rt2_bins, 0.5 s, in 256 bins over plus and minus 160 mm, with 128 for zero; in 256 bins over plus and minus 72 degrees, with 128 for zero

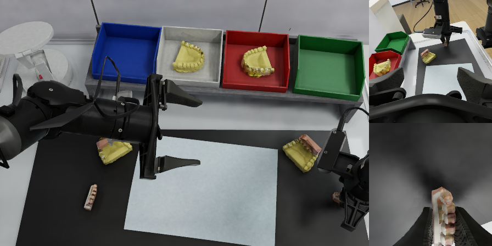R 221 -310 44, -1 0 -100, 86 -51 -1, 16. L 284 -11 221, 5 -90 -44, -97 7 -24, 92. Camera 1 -1 770, 48 0 -88, -2 -100 -1

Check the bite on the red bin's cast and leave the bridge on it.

0 145 193 170 160 129 97 255 128 128 128 128 128 128 20
